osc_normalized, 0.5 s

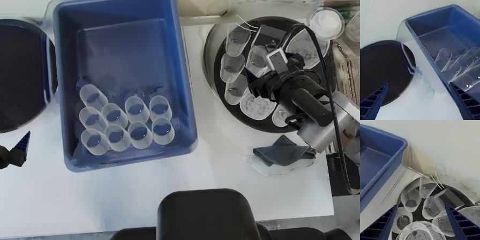R 479 -219 261, 74 34 -58, 48 -87 11, 81. L 346 417 276, 76 -31 -56, -37 -93 1, 103. Camera 120 12 1269, 21 -1 -98, -7 -100 0

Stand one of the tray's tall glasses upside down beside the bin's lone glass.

[0.067, 0.180, -0.165, -0.441, 0.593, 0.158, -0.56, 0.000, 0.000, 0.000, 0.000, 0.000, 0.000, -1.00]
